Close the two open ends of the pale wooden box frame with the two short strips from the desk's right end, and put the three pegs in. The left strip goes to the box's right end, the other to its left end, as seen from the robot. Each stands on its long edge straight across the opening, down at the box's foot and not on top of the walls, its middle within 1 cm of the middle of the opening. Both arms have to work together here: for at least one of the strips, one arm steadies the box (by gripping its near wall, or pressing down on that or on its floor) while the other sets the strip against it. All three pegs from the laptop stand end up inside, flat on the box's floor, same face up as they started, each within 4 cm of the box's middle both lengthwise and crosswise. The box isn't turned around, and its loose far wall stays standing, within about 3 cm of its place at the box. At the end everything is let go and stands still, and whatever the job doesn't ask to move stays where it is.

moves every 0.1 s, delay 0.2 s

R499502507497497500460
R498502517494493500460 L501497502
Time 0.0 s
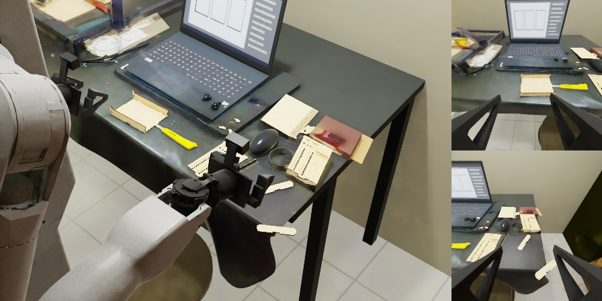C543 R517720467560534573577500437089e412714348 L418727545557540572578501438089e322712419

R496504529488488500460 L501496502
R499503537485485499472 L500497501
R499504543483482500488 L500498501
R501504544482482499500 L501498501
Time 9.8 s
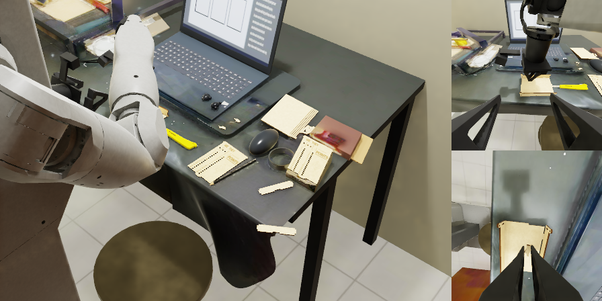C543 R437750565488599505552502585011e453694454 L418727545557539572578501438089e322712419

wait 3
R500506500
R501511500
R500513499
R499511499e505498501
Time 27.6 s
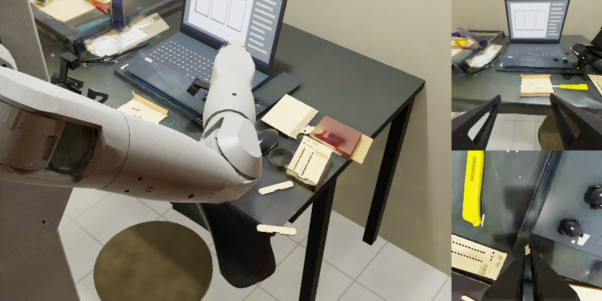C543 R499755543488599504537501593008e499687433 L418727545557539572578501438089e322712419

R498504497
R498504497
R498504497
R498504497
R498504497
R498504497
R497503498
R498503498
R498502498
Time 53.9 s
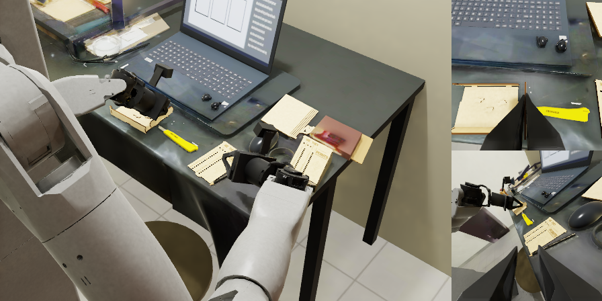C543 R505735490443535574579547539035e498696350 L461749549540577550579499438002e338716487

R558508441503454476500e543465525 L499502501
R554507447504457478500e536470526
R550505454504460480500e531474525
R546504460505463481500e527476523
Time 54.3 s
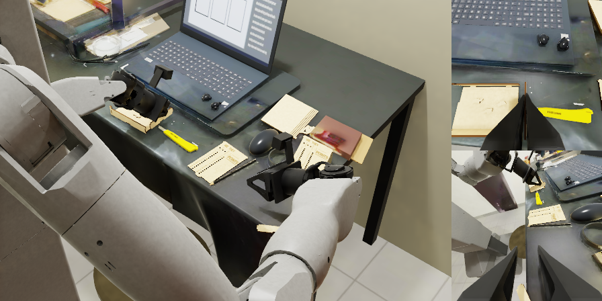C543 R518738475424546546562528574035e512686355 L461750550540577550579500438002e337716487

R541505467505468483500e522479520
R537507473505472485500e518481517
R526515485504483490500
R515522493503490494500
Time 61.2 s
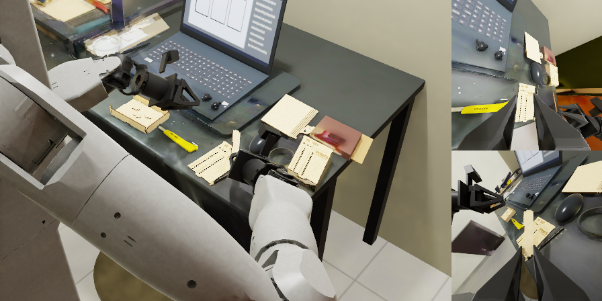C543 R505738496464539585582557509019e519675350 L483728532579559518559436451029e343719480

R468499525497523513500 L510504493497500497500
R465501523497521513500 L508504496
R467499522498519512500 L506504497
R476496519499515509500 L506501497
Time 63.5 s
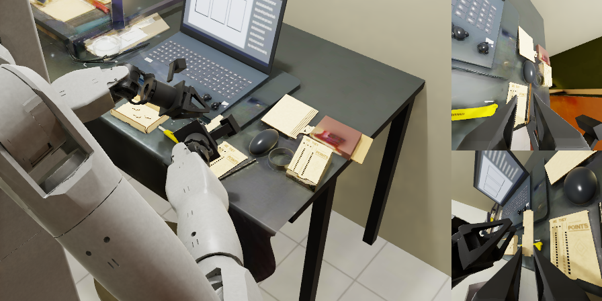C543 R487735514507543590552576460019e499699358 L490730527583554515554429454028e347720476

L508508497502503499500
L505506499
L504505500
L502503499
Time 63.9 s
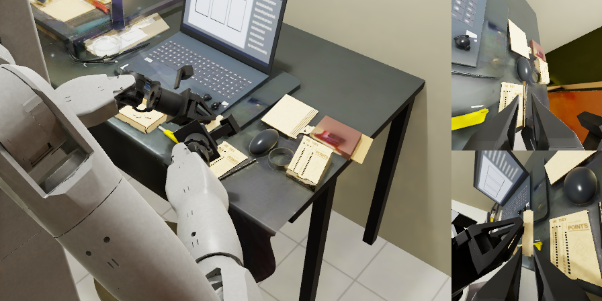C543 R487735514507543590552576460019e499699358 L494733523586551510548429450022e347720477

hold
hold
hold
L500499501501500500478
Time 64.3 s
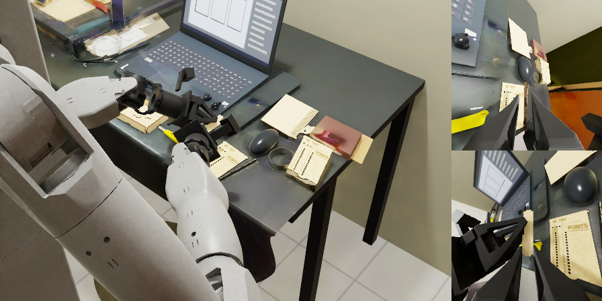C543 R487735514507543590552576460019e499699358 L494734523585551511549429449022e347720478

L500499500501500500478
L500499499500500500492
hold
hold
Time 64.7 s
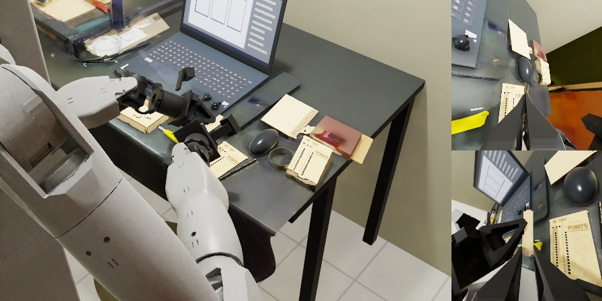C543 R487735514507543590552576460018e499699358 L495734523585551511549429449002e348720478

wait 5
R500500500500501500514
R500500500500501500510
R500500500500500500507
hold
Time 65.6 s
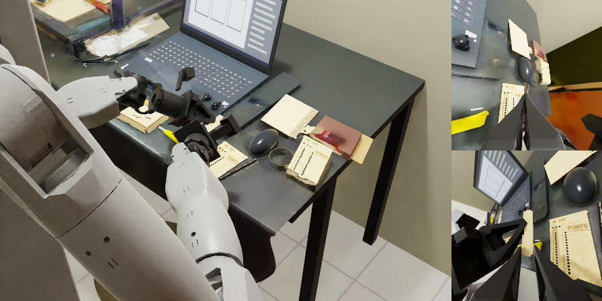C543 R487736514507543590551576460024e499699358 L495734523585551511549429449002e348720478

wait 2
R503492492 L492506508501499501499
R506484484 L484512515502499502499
R497487494499490494500 L467510527506499507499
R488495507498481487500 L452507539509498513499
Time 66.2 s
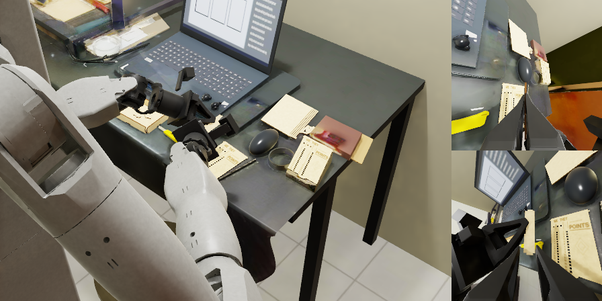C543 R486733513507542590551576461028e499699358 L494734524585551511549429449002e346719479

R482501518497477484500 L442503545512497515499
R483495526499478485500 L443498544512498514499
R483494528500478485494e510500533 L443500542512498515499
R483496528499478485494e509500535 L442502542512498515499
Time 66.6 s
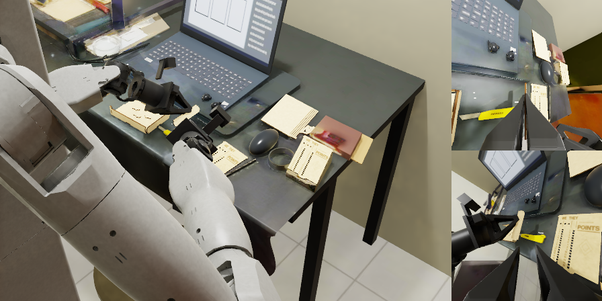C543 R480734514491546588571565473028e505695360 L476737539576562520561445443002e336716485

R479499526499478486500 L442501542512498515499
R477500525498477486500 L442501543512498516499
R481497527499477485500 L442500543512498515499e461471529
R483495529499478484500 L443499543512498515499e461468530
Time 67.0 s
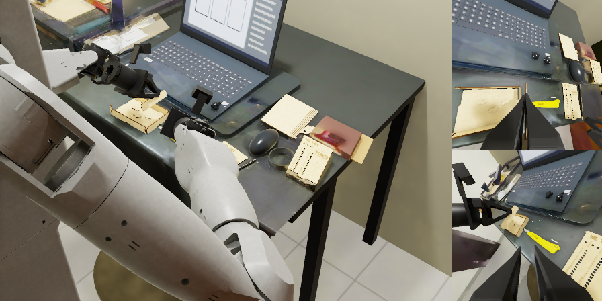C543 R471735522473552581587549499022e509694373 L454738555561572533572468438002e322709493

R483494529500478485500 L442505543512498515499e463467528
R481494529499477485500 L443511543512497515499
R481496528499477485500e507485551 L466523525508498510499
R481496529499477484500 L488534508503499505499
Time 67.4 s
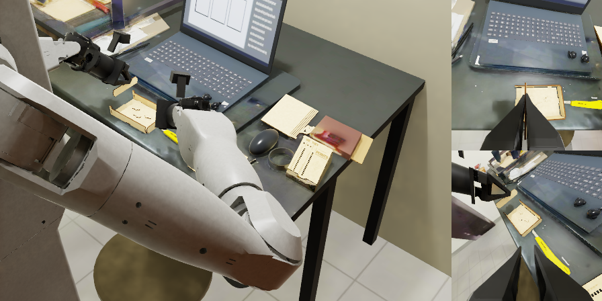C543 R462736531459560568591530528022e513690390 L433738571545576546577492437002e310700502

R480496529499478485500 L504532493
R478496528499477485500 L505522495e504501502
R479500531499477484500 L502510501e501498505
R477505533499477484500e493469566 L500505505
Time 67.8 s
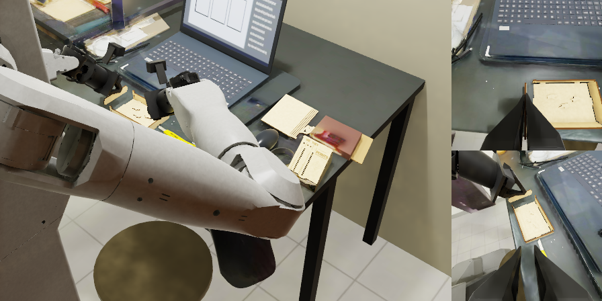C543 R453737539453571552582514555022e515683410 L428750573540578549578500438002e307698503

R479512530500483488500e486481553 L500501506
R481516525501489493500 L501502503
R487515516501495498500 L500501502
R492520504 L500501502
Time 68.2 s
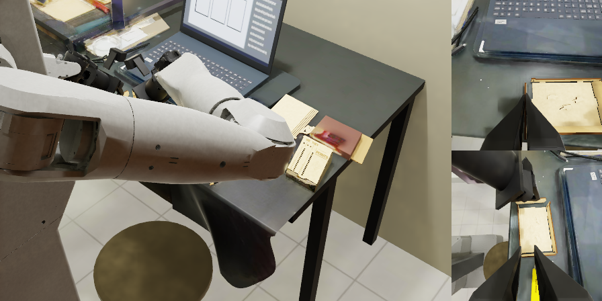C543 R446741549455580539566501575022e513674430 L428753573539577550578500438002e307698504

R497515501
R498510502 Le498495506
R499506502e494508499 L500500502e498495506
R497504502e493508499 L499499503
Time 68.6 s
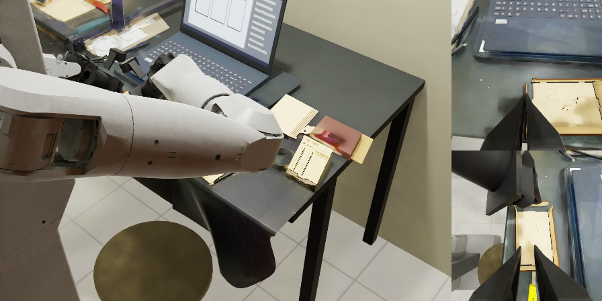C543 R444747552455581537564500577022e509676434 L428753573539577550578500438002e308697504

R496504499 L497498505
R498503498
hold
hold
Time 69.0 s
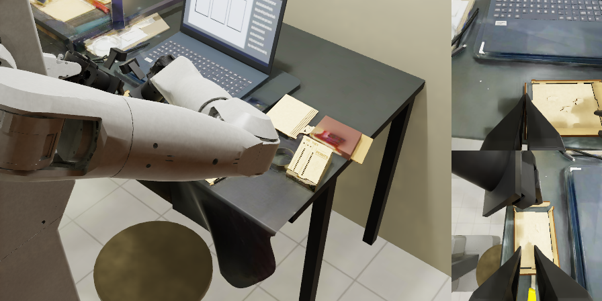C543 R443748552454581538564500577022e507678434 L429753574540577550578500438002e307697505

hold
hold
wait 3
R499509500500500500478 L502502499
R497518500500499500478 L503503499
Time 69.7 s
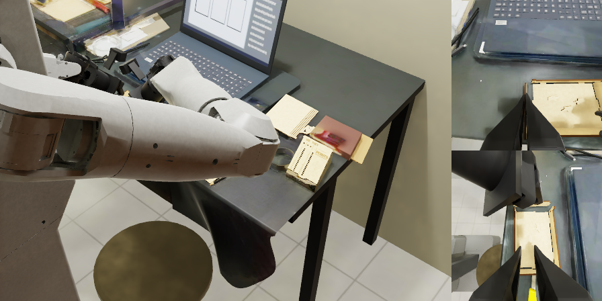C543 R443748552454581538564500577022e507678434 L428753573540577550578500438002e307697505

R496522499500499500491 L504503498
R495520498 L504502499
R496513499 L504502498
R499508501e493509498 L503502499
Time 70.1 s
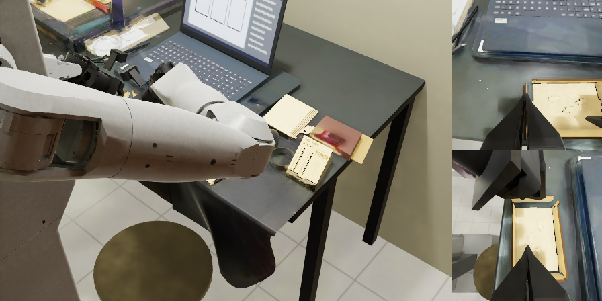C543 R443754552455581537563500577000e505680435 L429754574539577550578500438002e308697505

R501505500e494508497 L503502499
R500507498 L503501499
R500507497 L503501499
R500507497 L502501499
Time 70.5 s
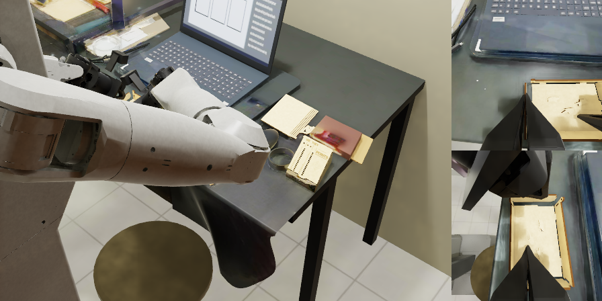C543 R443757553455581538563499577000e503682434 L429755573539577550579500438002e308697505

R500507497 L502500499
R499506496 L502500499
R499506496 L502500499
R499506497
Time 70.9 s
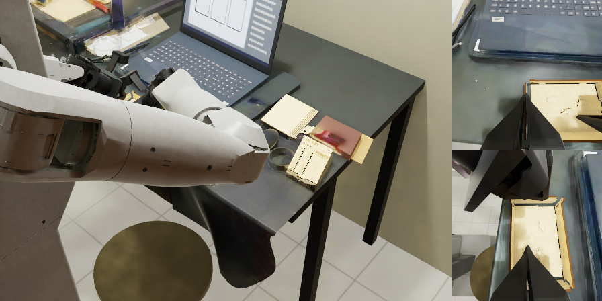C543 R442757553454580538563499578000e503682434 L429755573539577550579500438002e309697505

R499505497
R499505497
R499505497
R499505497
R499505497
R499505497
R499505497
R499505497
R499505497
R499505497 L501500499
R499505497 L502501498
R499505497 L503501497
R499505497 L503501497
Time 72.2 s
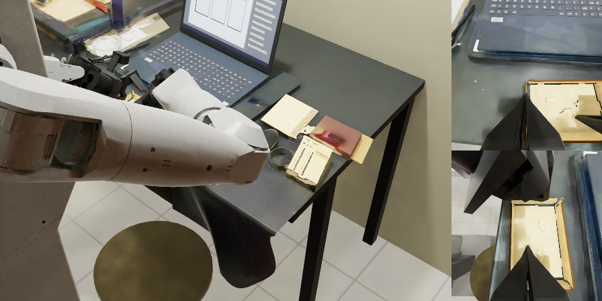C543 R442757553454580538563499578000e503682434 L430755573539577550578500438002e309698505

R499505497 L502500498
R499505497
R499505497
R499505497
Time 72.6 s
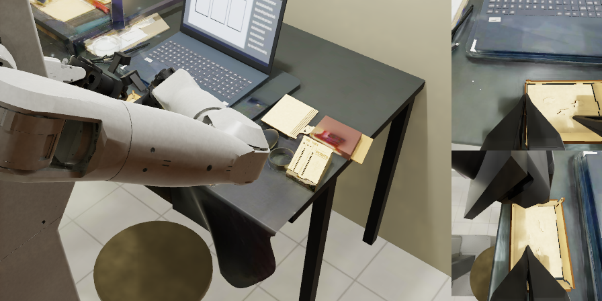C543 R442757553454580538563499578000e503682434 L431755572539577550579500438002e310698505

R499505497
R500505497
R499505497
R499505497
R499505497
R499505497
R499505497
R499505497
R499505497
R499505497 L500501500
R499505497 L500502500
R500505497 L500501500500500500517
R500505497 L500501500499500500517
R499505497 L500501500499500500513
R499505497
R499505497
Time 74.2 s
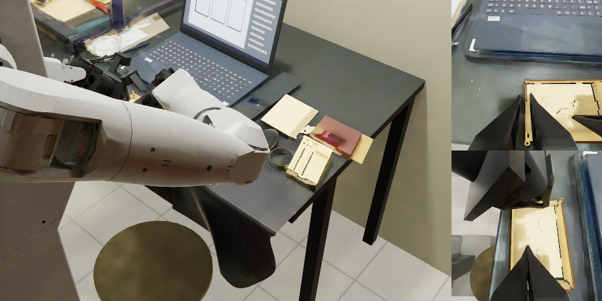C543 R442757553453580538563499578000e503682434 L431755572539577550578500438017e310698504

R499505497
R499505497
R499505497
R499505497
R499505497
R499505497
R500505497
R499505497
R499505497
R499505497
R500505497
R499505497
R499505497
R500505497
R499505497
R499501497 L500496499
R499497497 L500492500
R499492497 L500487500
R500487498 L501483499
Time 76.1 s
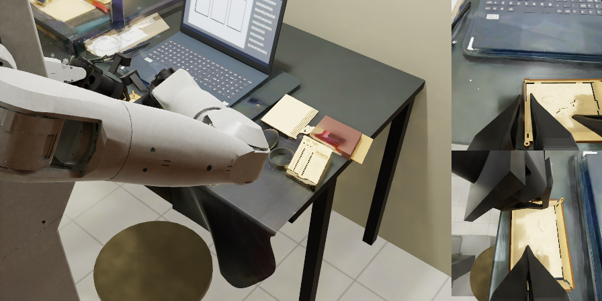C543 R442757553454580538563499578000e503682434 L431756572539578549579500438017e310698505

R501471499 L500470498
R505458500 L498459498
R511453495 L489457496
R517453491 L479463493
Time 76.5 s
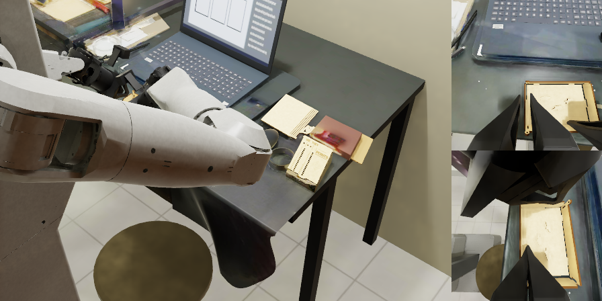C543 R440753549454581536563502578000e505681433 L431747572539578549579499439017e308697505

R518468487501501499540 L476478491501500501528
R516480487500501499540 L479489490500501501528
R508489493500500500537 L490496492500501500516e486486505
R503493498500500500517 L497499494e493491505
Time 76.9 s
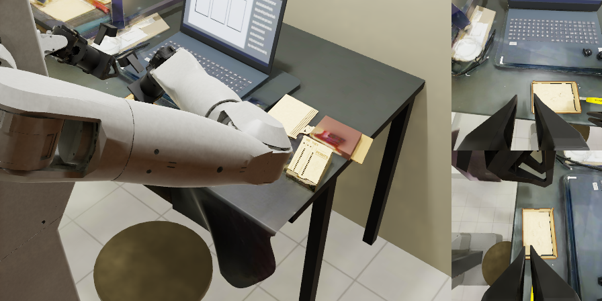C543 R445738546454581537563500578018e512676428 L424733572539577551579500439036e301691507

R502495502501500500505
R501495502 L501496502
R500495502 L502497500
R501494502 L501497500
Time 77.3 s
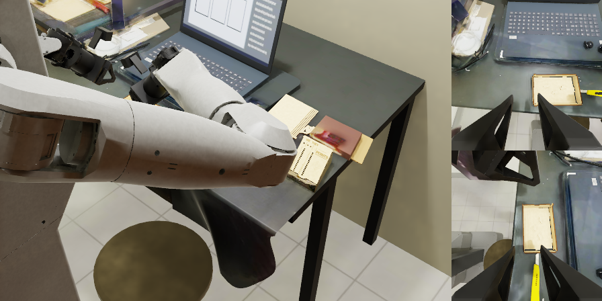C543 R446738545455581537563500577044e514676426 L422734569539578549578500438044e298689508

R500496502 L501498499
R500498501
hold
hold
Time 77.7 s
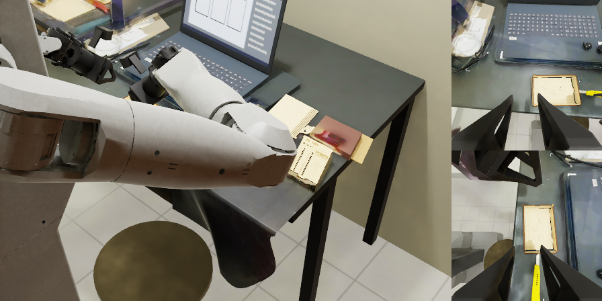C543 R446737544454581537563500578044e514676426 L422734569539577550578500438044e298689508

hold
hold
hold
hold
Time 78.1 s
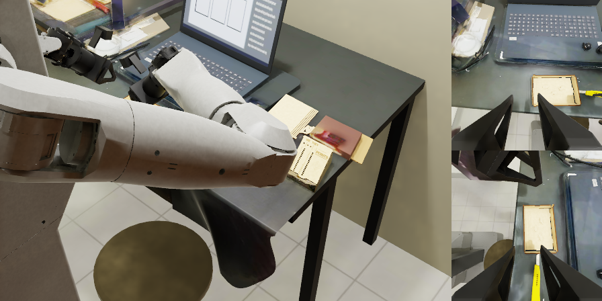C543 R446737544454581537563500578044e514676426 L422734569539577550578500438044e298689508

hold
hold
hold
hold
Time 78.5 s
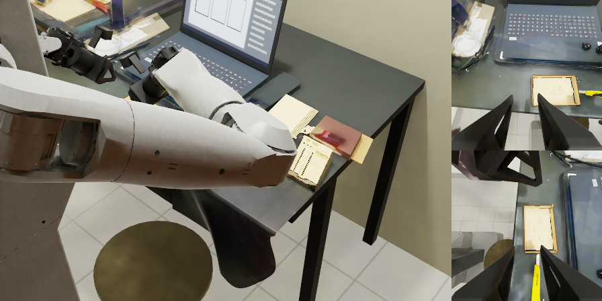C543 R446737544454581537563500578044e514676426 L422734569539577550578500438044e298689508

hold
hold
hold
hold
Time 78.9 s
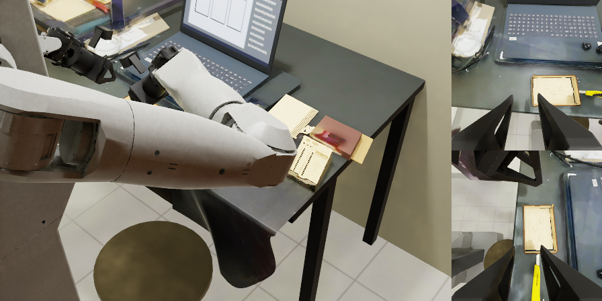C543 R446737544454581537563500578044e514676426 L422734569539577550578500438044e298689508

done
